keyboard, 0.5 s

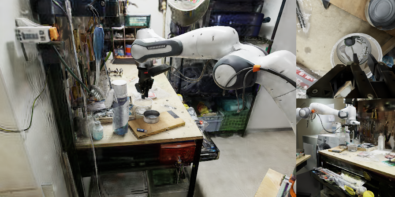R -14 456 964, 0 100 -2, -61 -1 -79, 24. Camera 564, 0 44 90, 100 -1 0

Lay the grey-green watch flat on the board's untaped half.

> f1
